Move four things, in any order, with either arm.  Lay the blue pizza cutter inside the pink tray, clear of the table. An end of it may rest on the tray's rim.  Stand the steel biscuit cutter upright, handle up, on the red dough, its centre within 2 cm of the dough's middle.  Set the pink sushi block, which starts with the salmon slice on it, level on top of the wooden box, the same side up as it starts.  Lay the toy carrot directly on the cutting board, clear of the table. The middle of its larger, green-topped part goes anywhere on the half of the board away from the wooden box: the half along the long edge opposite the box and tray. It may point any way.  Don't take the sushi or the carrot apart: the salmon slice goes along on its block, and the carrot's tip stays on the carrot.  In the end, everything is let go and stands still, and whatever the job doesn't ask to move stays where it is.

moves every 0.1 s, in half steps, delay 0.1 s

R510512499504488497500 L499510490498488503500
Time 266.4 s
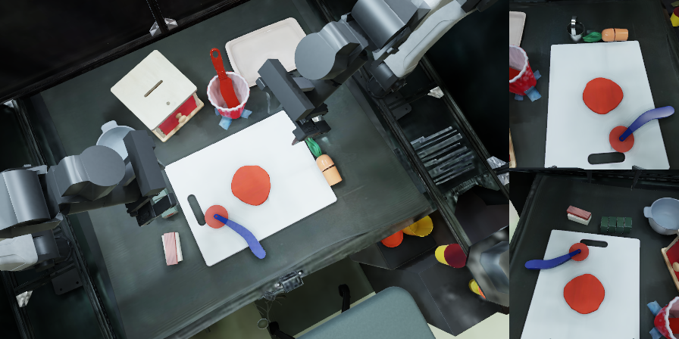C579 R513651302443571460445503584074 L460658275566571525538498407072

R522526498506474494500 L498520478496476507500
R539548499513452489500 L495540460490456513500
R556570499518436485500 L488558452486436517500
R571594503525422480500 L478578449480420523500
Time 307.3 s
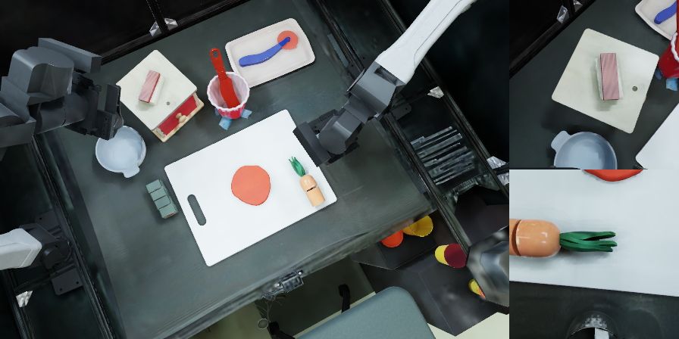C579 R547698308473595482448501585052 L425662312519583552593500465074

R501476503
R498478499
R494478494
R493478492495500504490
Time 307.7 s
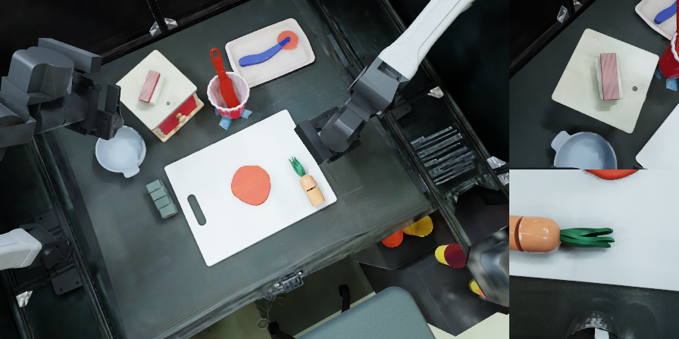C579 R548698310475596484448500585052 L425662312519583552593500465074

R491478491494500506490
R491482491494500506490
R494490494
hold
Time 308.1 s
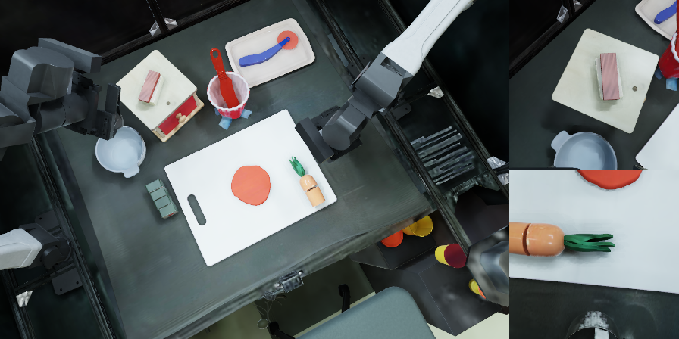C579 R547695309473594481448502585052 L425662312519583552593500465074

hold
hold
R478484490
R460468482
R423452462502496501490
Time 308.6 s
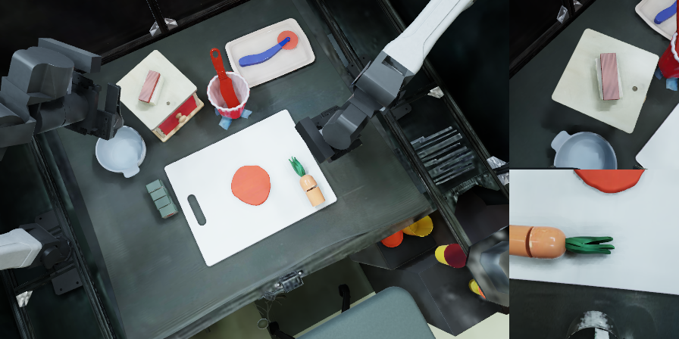C579 R545692307472594481448502585052 L425662312519583552593500465074

R398450452503494499490
R380472444505490496490
R371494440506486494490
R372524438505484491490
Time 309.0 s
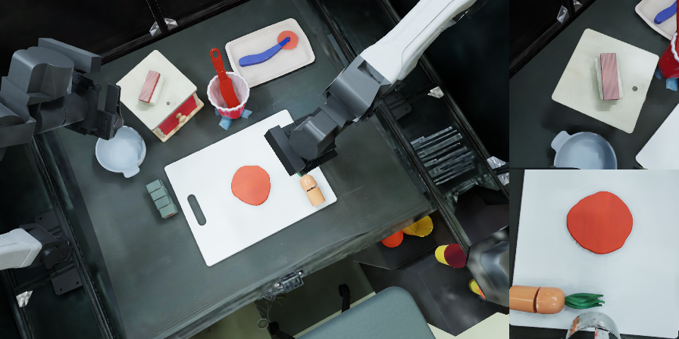C579 R524683297468593481448499585052 L425662312519583552593500465074

R373542436505482491490
R392556442502484492490
R406562450502486492490
R439568466499488493490
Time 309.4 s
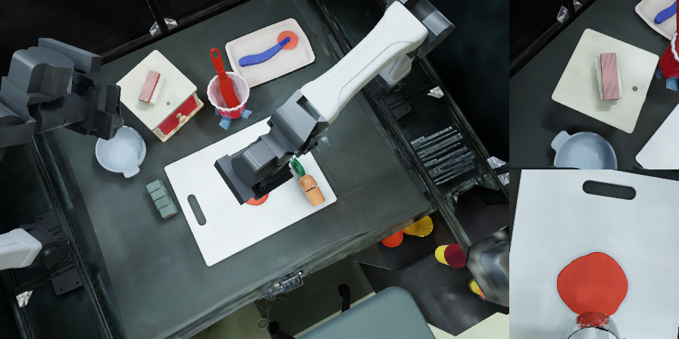C579 R503689287470594482444498583052 L425662312519583552593500465074

R457572474498490495490
R481568485497492494490
R485560485495494497490
R489550487494496499490
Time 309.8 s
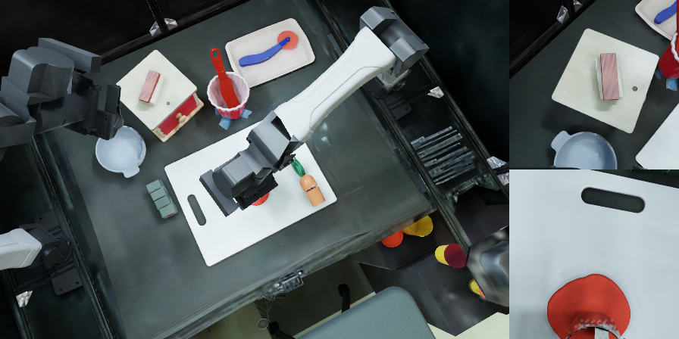C579 R499696285473595483442498581052 L425662312519583552593500465074

R493546492495496497490
R499544497496496495490
R503544499498496495490
R504542500499498493490
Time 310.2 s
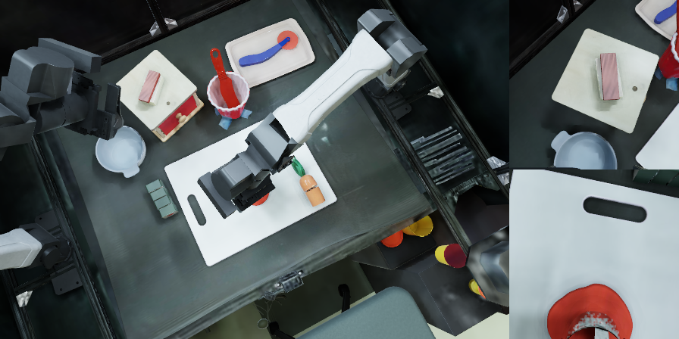C579 R497697284470594481441498581052 L425662312519583552593500465074

R504540500499498493490
R504540500499498493490
R504540500499498493490
R505536503499498493490
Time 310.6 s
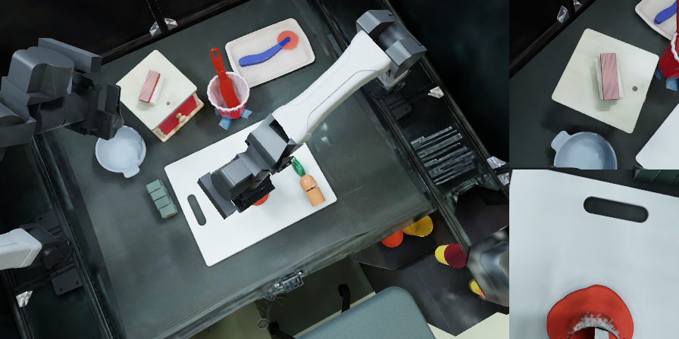C579 R497699284471594481441499581052 L425662312519583552593500465074

R505524503
R500508500
R497496496
R497494496
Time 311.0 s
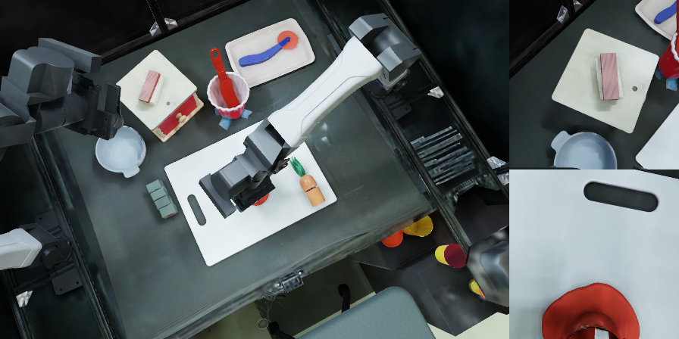C579 R498703284474595480440500580052 L425662312519583552593500465074

R498496499
R500496500
R500496500
R500496500
R500496500
R500496500
hold
R500496500
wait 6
R500496500500500500523
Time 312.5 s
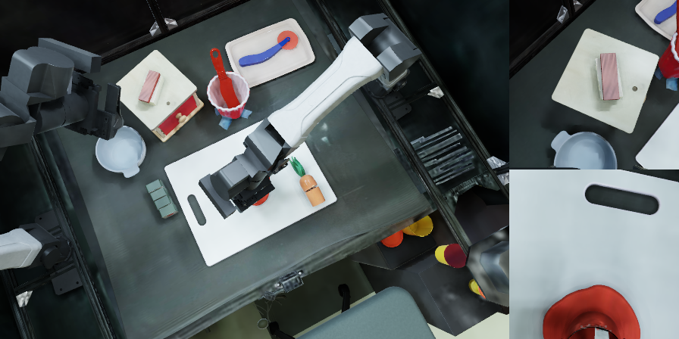C579 R498703284474595480440500580052 L425662312519583552593500465074

R500496500500500500523
R500496500500500500522
hold
hold
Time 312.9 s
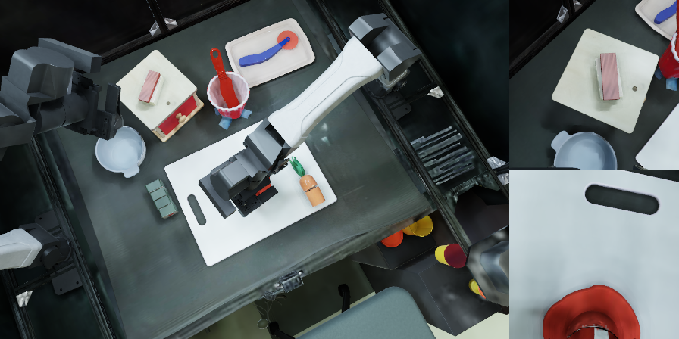C579 R498703284474595480440500580075 L425662312519583552593500465074

hold
hold
R506472506
R514448512
R530408524
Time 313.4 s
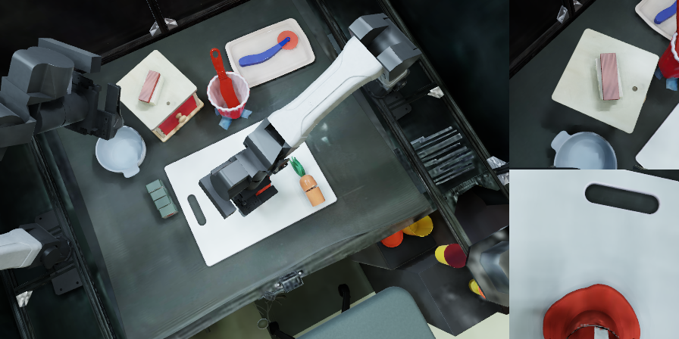C579 R499702285475595481440500580074 L425662312519583552593500465074

R545374534498500503500
R568360551494500510500
R587366567491500511500
R601406577492500510500
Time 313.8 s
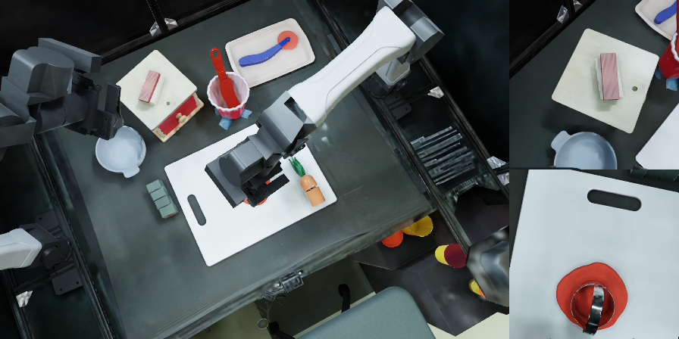C579 R505680290468592476440501580074 L425662312519583552593500465074

R609448584497500505500
R588488568
R568504551504500497500
R537512528
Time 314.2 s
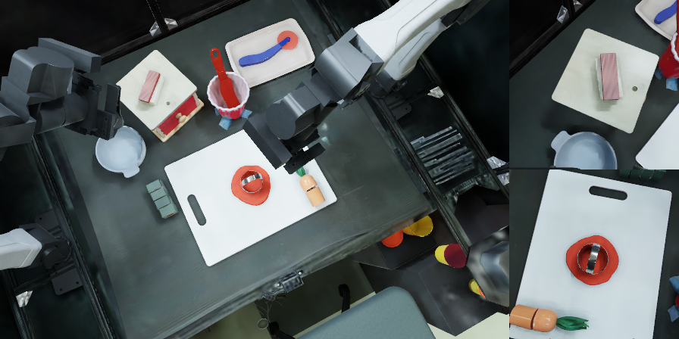C579 R519670300463589472440501580074 L425662312519583552593500465074

R523518517
R513518510
R511518509
R511518509
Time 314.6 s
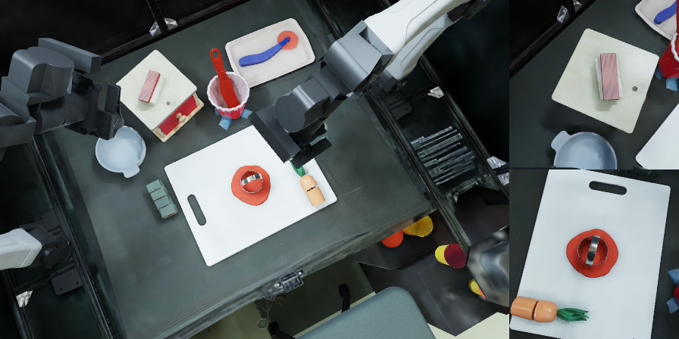C579 R520670301463589472440501580074 L425662312519583552593500465074

R511518509
R510514508
R507506504
hold
